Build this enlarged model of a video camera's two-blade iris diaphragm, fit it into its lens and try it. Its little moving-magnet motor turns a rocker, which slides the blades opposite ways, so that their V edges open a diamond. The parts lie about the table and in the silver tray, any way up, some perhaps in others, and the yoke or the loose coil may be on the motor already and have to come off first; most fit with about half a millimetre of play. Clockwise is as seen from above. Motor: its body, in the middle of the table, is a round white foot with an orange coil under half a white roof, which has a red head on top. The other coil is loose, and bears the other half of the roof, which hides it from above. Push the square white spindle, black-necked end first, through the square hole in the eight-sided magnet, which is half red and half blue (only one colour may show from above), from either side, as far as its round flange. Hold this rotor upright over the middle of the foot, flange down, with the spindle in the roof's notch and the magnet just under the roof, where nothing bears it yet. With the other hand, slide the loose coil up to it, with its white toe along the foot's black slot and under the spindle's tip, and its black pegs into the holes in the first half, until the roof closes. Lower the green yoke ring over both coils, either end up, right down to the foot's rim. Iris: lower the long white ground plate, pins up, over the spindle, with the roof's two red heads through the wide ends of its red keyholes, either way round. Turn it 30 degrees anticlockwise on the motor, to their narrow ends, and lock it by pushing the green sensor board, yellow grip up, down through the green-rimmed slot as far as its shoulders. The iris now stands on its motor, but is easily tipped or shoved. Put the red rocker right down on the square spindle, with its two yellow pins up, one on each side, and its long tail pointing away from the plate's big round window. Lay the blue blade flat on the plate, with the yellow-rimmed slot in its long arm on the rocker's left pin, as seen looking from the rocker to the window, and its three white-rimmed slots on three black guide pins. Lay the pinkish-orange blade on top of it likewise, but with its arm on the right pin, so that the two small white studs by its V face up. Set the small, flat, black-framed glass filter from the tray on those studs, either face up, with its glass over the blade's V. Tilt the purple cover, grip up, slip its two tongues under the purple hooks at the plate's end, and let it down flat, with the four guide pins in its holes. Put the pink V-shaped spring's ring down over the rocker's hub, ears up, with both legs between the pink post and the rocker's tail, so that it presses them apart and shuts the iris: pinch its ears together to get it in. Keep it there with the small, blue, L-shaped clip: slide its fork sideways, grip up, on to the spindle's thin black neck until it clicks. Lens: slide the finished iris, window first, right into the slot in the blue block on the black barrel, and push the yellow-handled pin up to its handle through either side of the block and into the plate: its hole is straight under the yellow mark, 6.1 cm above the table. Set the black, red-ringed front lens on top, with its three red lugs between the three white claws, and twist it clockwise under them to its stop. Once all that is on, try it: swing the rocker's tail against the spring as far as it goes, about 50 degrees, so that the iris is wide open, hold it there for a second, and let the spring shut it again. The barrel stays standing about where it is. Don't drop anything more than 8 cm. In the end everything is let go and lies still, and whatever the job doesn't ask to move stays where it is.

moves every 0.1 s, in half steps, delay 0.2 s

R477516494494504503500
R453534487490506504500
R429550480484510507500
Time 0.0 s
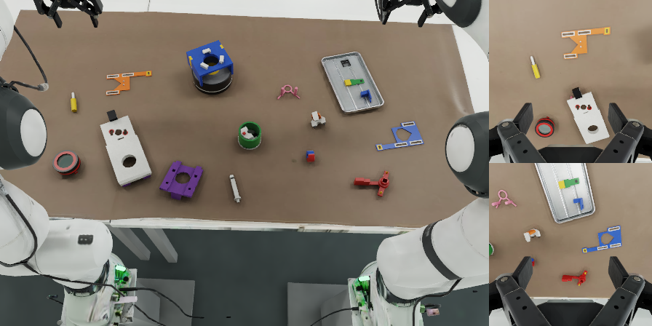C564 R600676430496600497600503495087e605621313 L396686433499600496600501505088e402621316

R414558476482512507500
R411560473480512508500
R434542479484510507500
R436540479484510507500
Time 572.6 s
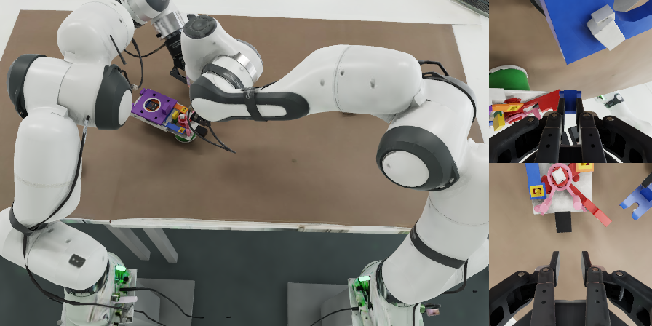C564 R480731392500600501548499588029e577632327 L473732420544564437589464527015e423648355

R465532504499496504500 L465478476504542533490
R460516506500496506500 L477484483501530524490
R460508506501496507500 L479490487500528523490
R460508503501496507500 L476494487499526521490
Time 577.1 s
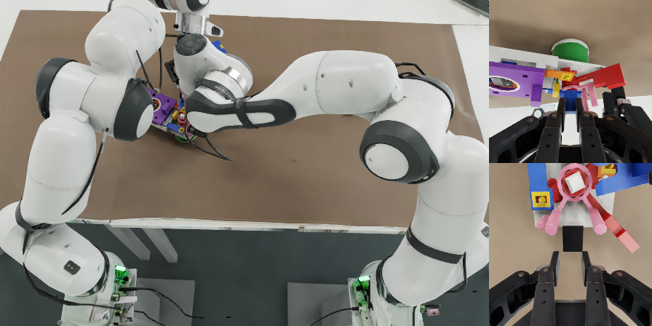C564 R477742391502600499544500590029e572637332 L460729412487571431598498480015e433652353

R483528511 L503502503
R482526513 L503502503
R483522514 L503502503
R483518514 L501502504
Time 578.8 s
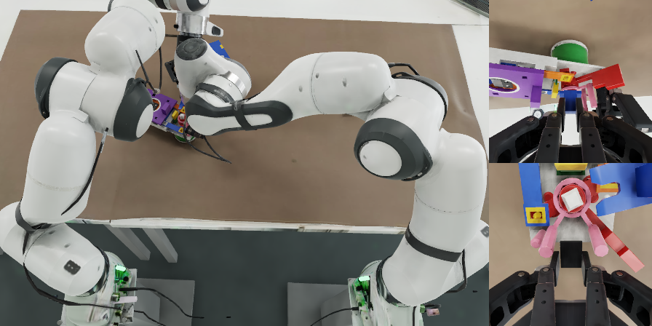C564 R474746393499600500544500590029e571640334 L461730412488571431598498480015e433652353

R507500499
R506498500
hold
hold
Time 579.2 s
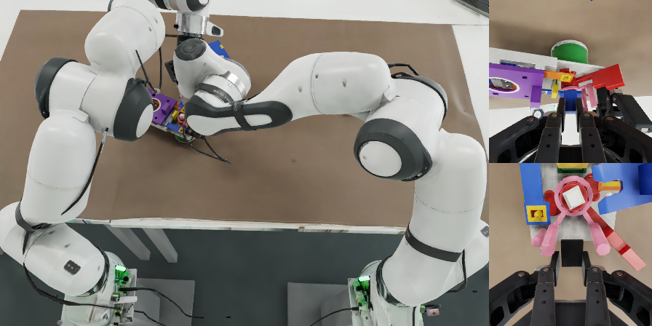C564 R474746393500600500544500590029e571640334 L461730412488571431598498480015e433652353

hold
R501498499499500499471
R501498499499500499471
R500498500500500500472
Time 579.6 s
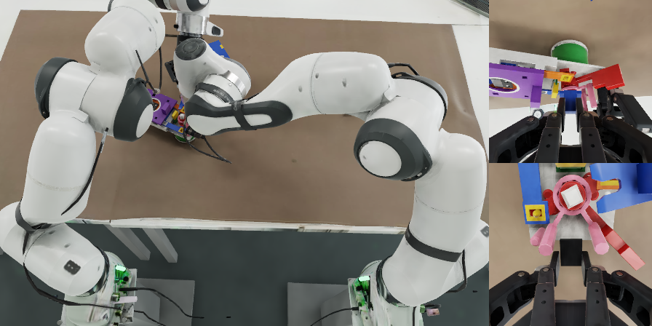C564 R475746393501600500545500590028e571640334 L461730412488571431598498480015e433652353

R499500499499500501476
R499500499499500501476
R499500499499500501476
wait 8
L501506499
L500510497
L500514497501502499490
L500514494
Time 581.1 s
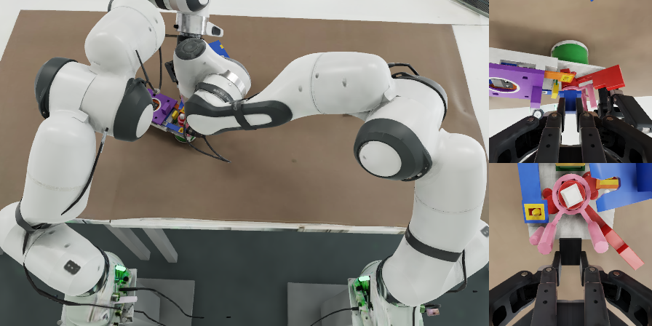C564 R475746393501600500545500589024e571640334 L461730412488571431598498480015e433652353

L501510493
L500506492
L500502492
L497500492
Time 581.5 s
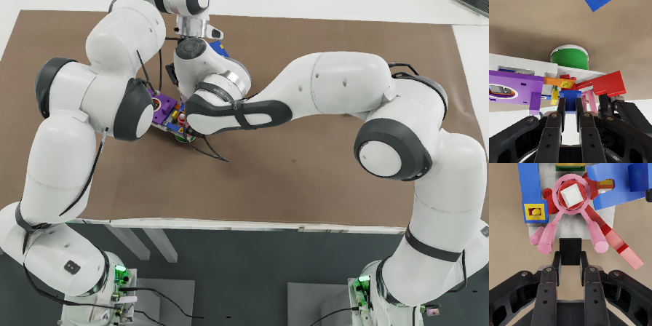C564 R475746392501600499545501589024e571640334 L461733412488571431598498481015e433652353

L499498493
L499496493
L499494493
L500494494
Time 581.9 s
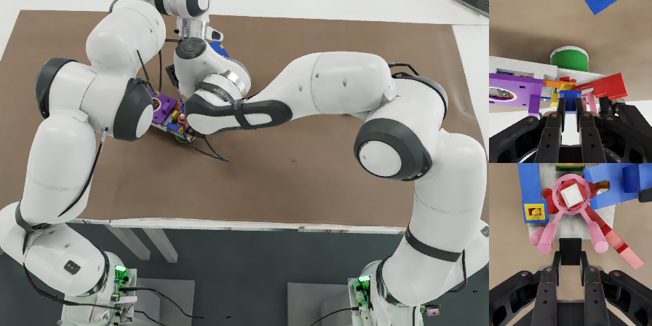C564 R475746392501600499545501589024e571640334 L461734411488571431598498481015e433651353

L499494496
L499494496
L497496497
hold
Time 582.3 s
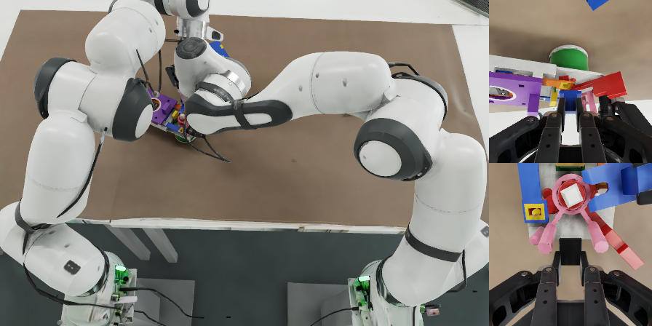C564 R475746393501600499545501589024e571640334 L461733411488572431598498481015e433651353

hold
hold
hold
hold
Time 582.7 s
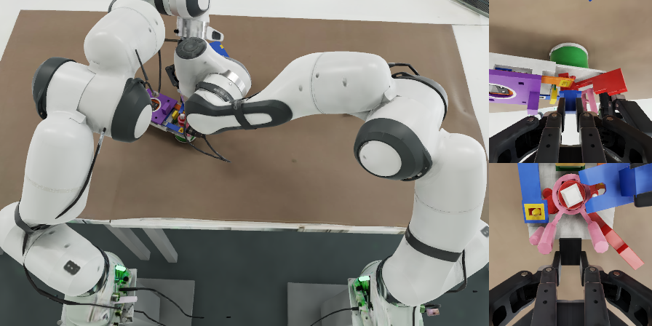C564 R475746393501600499545501590024e571640334 L461733410487572432598497479015e432650352

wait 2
L499502501
L499502499
L499502499499502501490
L499502496
L499502496
L500502494
L500504494
L499504496
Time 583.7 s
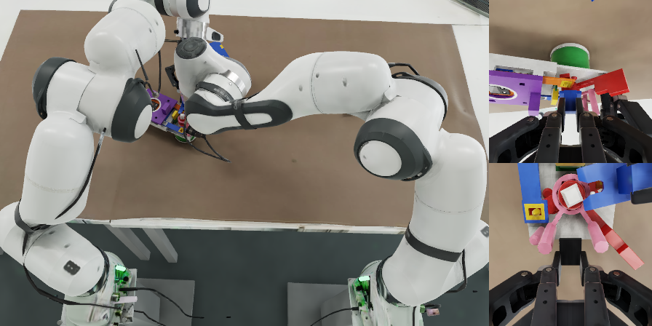C564 R475746393500600499545501589024e571640334 L460733410487572431598498479015e433650352

L500506497
L500506497
L501506499
L501506499
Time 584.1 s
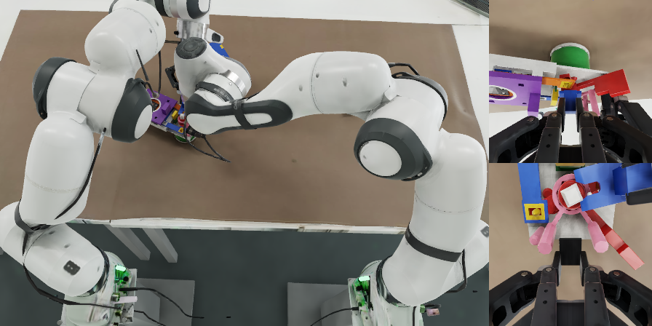C564 R475746393500600499545501590024e571640334 L460734410487571431598498479015e433650352

L500504500
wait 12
L500502497
L500502494
L500502492
L499502490
L497502486
L499502484
L497502483
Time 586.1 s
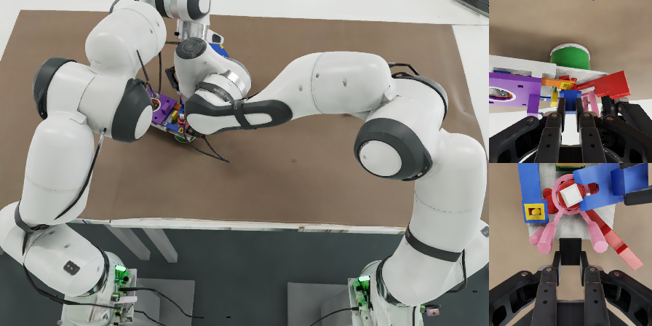C564 R475746392500600499545501590024e571640334 L460734409486571431598498478015e433650352

L497502480
L497502477
L496502476
L496502476
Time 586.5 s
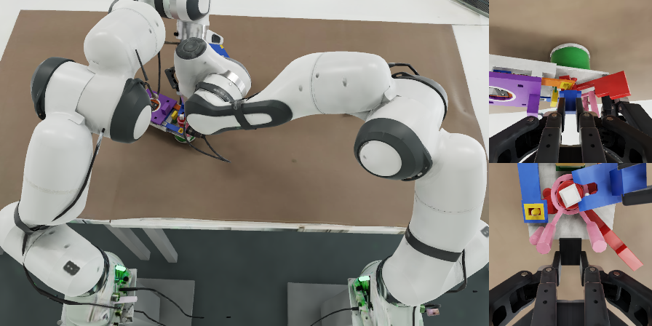C564 R475746392500600499544501590024e571640334 L460734409486572432598498478015e433649351

L496502473496500501490
L494502472
R503500503 L496502470
R504500504 L494502472494498500490
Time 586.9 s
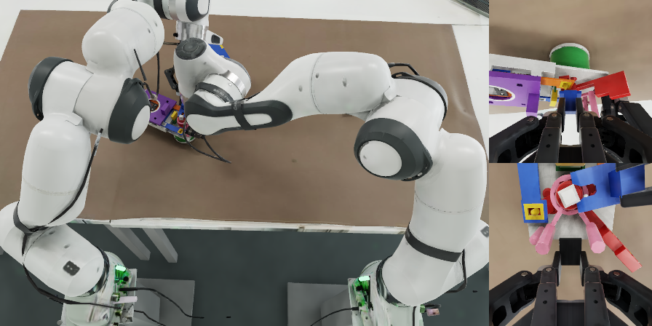C564 R474746392500600499544501590024e571640334 L460734408486572432598498478015e432648350

R504500504 L496502473493498501490
R504500504 L496504473493498501490
R504500504 L497504475493498501490
R504500504 L497504475493498501490
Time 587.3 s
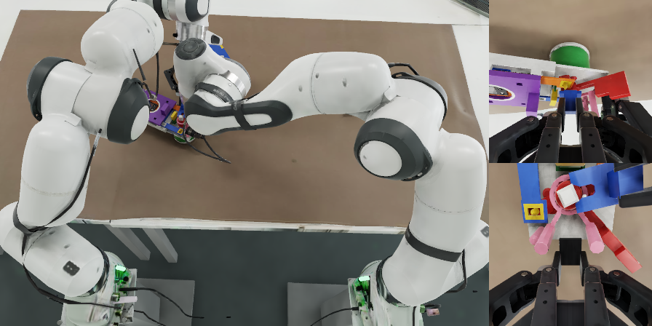C564 R474746392500600499544501590024e571640334 L460734408486573433598498478015e432647350

R504500504 L497504475493498501490
R504500504 L497504475493498501490
R504500504 L497504475493498501490
R504500504 L497504475493498501490
R504500504 L497504475493498501490
R504500504 L497504475493498501490
R504500504 L497504475493498501490
R504500504 L497504475493498501490
R504500504 L497504477
R504500504 L497504483496498501490
R504500504 L497504486
R504500504 L499502490
R504500504 L499502493
R504500504 L500502497499498501490
R504500504 L500502500
R504500504 L500504503
R503500503 L500504503
R503500503 L500504506
R503500503 L500506506
R503500503 L501506507
R503500503 L500506506
R503500503 L500506503
R503500503 L499506501
R503500503 L500506500
R503500503 L499506499
R503500503 L499506496
R503500503 L499506496
R503500503 L497506494
R503500503 L497506492
R503500503 L497506492
R503500503 L497506489
R503500503 L496506487
L497506486
L496506484
L496506484
L496506484
L496506484
L496506484
L496506484
L496506484
L496506484
L496506484
L496504484
L496504484
L496506484
L496504484
L496504484
L497504486
L497504489494498503490
L499504490494498503490
L499502493493498504490
L499502493492498503490
L499502496492498503490
L499500496490498504490
L499500496490498504490
L499500496490498504490
L499498496492498503490
L499498496492498503490
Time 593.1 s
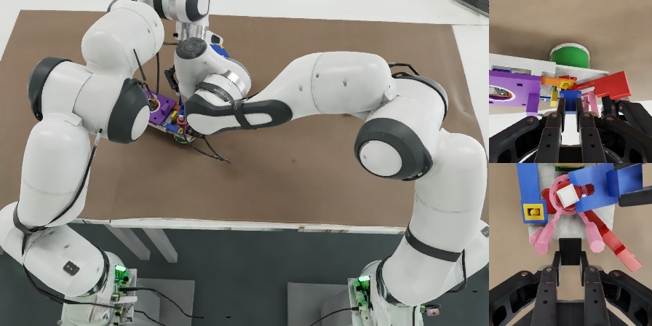C564 R474746392500600499545501589024e571640334 L460734408486573433598498478015e432648350

L500498497493498501490
L503496503
L501494501
L501494501
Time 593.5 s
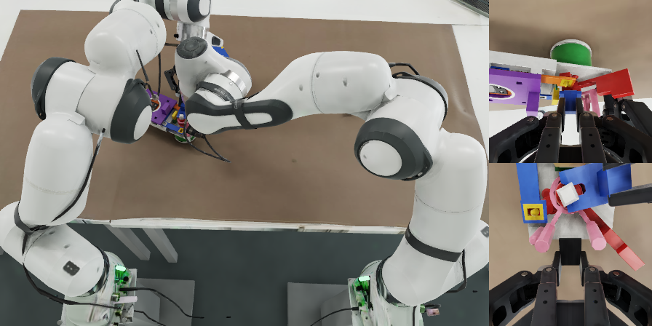C564 R475746393500600499545501589024e571640334 L459734407485570430597499478015e433649351

L501494501
L503494500
L503494500
L503494500
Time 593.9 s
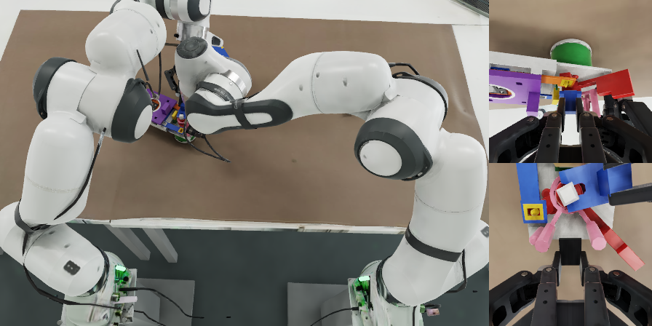C564 R475746393500600499545501589024e571640334 L459734408485569429598499478015e433650352

L503494500
L501494499
L501494499
L503494497
L503494497
L503494497
L503494497
L503496497
L503496497
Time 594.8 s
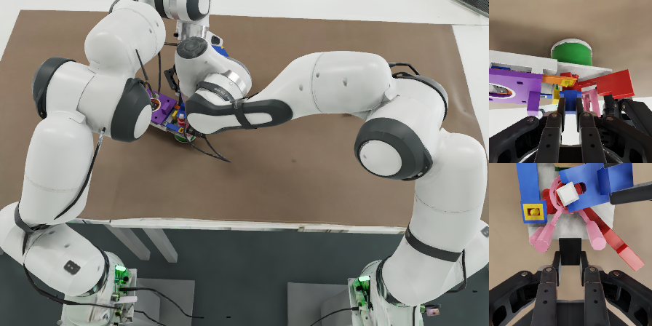C564 R475746393500600499545501589024e571640334 L459734408486569430598499479015e432650352

R499500496 L501498496
R499500496 L501498496
R499500496 L501498496
R499500496 L501498496
L501498496
L501498496
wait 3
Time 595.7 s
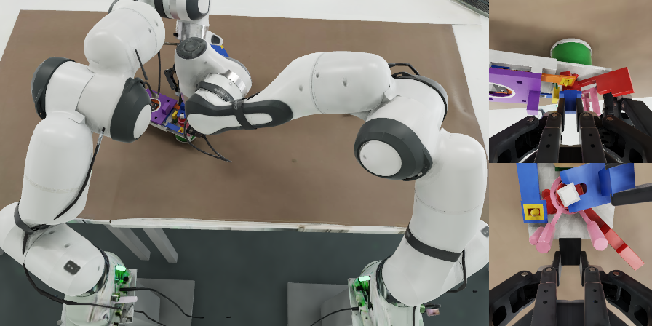C564 R475746393500600499544500590024e571640334 L460734408486570430598498479015e432650352

hold
hold
hold
hold
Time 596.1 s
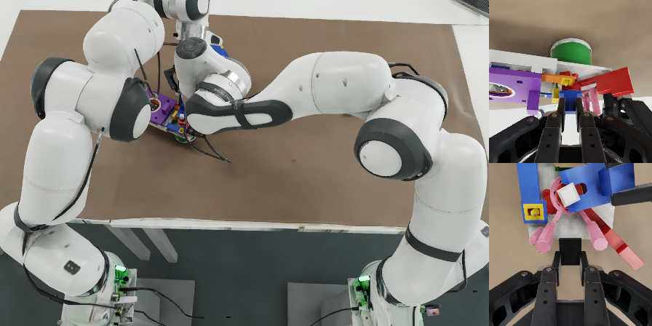C564 R475746393501600499544500590024e571639334 L460733408486570430598498479015e432649352

hold
L503500497501498501490
L501502496
L501502493
L500502492
L500502492
L499502490
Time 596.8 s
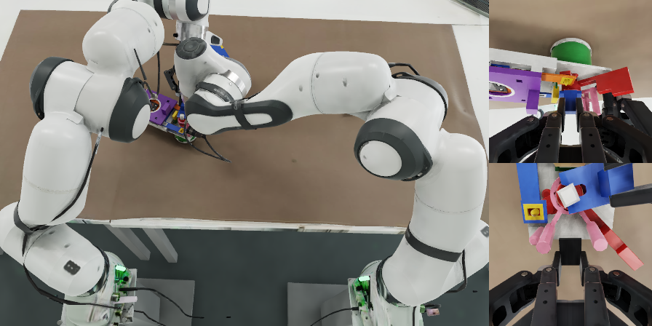C564 R475746393501600499544500590024e571639334 L460733407487570430598499480015e432649351

L500502489
L499502487
L499502487
L497502486
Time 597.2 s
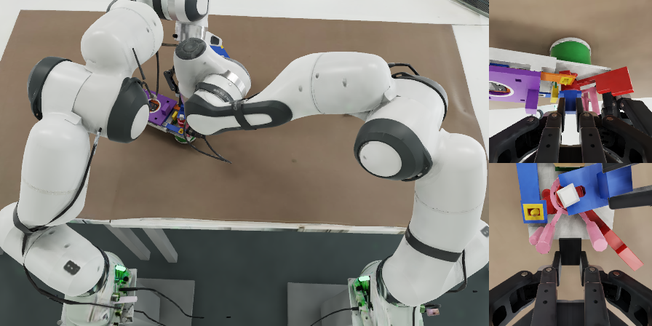C564 R475746392501600499544500590024e571639334 L460733407487570430598499480015e432648350

L497502486
L497504486
L496504487
L496504487
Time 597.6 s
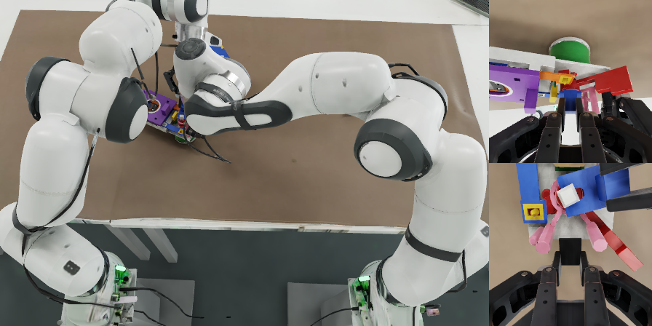C564 R475746392501600499544500590024e571639334 L460733406487571431598498480015e431647349

L497504489
L497504489
L499504493
hold
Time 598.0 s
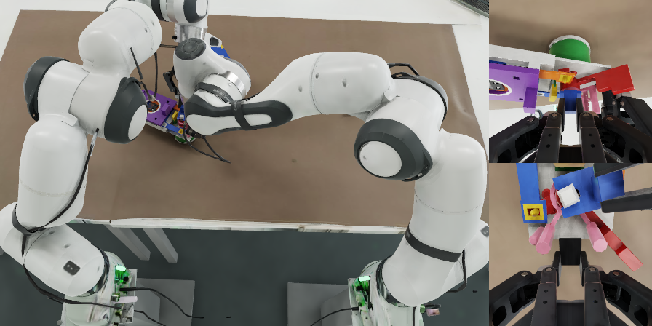C564 R475746392501600499544500590024e571639334 L459733405487571430598498480015e431646349

hold
hold
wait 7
L499504501501502501514
R499500504 L499504501501502501510
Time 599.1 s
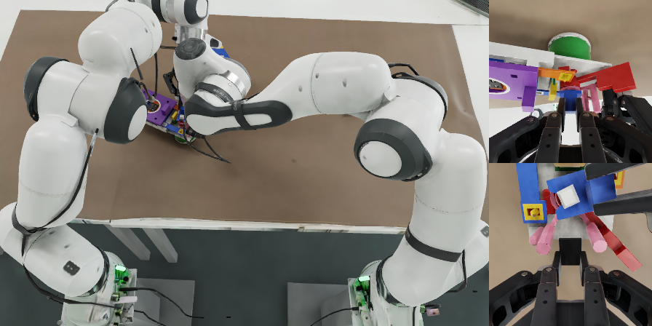C564 R475746392501600499544501590024e571639334 L459733404487570430598498480015e431646349

R499500504 L499504501501502501510
L499504504
R497498494 L494504508
R494498489 L491502511
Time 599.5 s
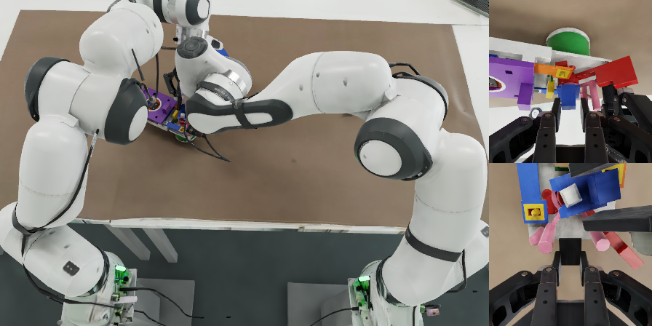C564 R475746393500600499545501589024e571640334 L460733403486570430598499480026e432646348

R494498489 L491502511
R494498489 L494502511
R494498489 L496502510
R496498490 L497502508
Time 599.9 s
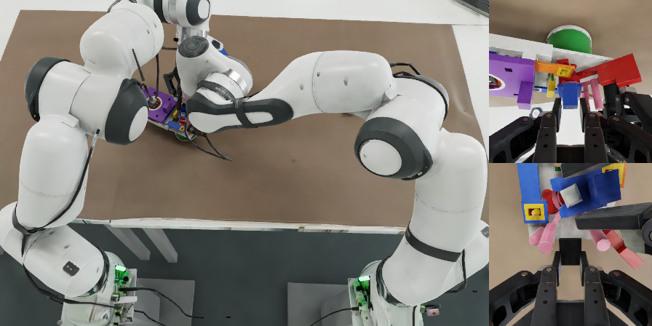C564 R475746394500600499546501589024e571640334 L460733403486570430598500480025e432646348

R496498490 L500502506
R497498492 L501500504
R499500493
R500500494
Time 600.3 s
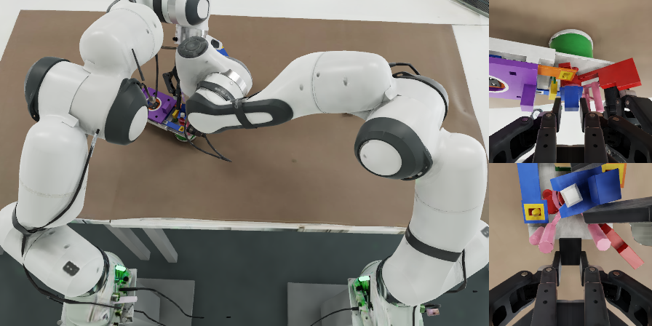C564 R475746393500600499545501589024e571640334 L459734404486570431598500480025e432646348

hold
hold
hold
R504500501
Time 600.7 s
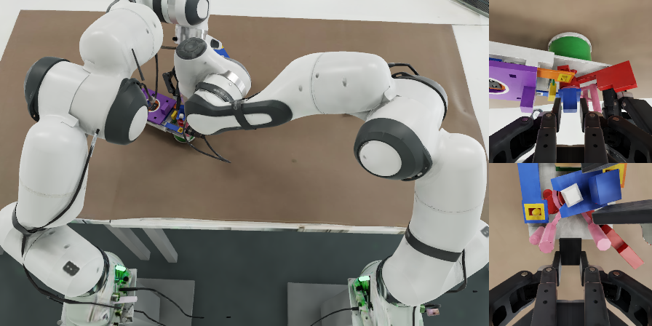C564 R474746392500600499545501589024e571640334 L459734404486571431598500480025e432646348

R504500501
R504500501
R504500501
R504500501
R504500501
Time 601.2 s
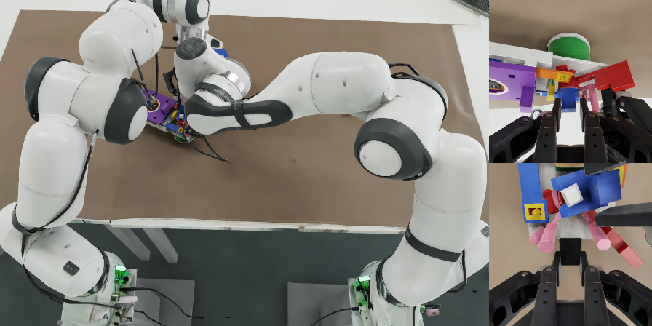C564 R474746392500600499545501589024e571640334 L460734404486571431598499480025e432646349

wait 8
L500496506
L501490510
L504476524
L506464534
R521498490501506501490 L493454538504496501500
R538496479503510503490 L482448538511494503500
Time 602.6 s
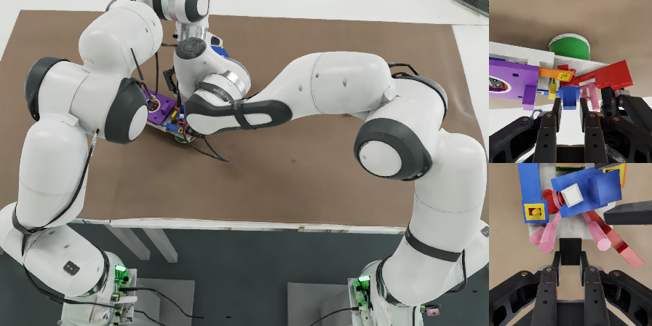C564 R474746392500600499545501589024e571639334 L460732406486571431598499479025e431646349

R551496472503514503490 L455450517518490504500
R562496466503518503490 L434450496523486506500
R562496463501520504490 L425450479525484506500
R562496463501522504490 L418454460528482506500
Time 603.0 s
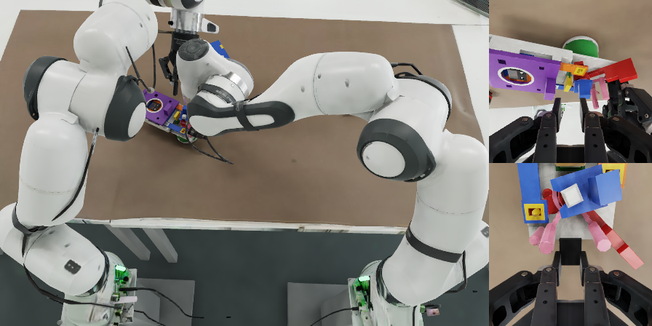C564 R477746391501600500546500589024e572638333 L456726412486575435598501480025e430646349

R558496465503522506490 L414460447528480506500
R555494465503522506490 L414466439528480503500
R541494470503518506490 L438480443521484501500
R543494472501518507490 L438484440521484501500
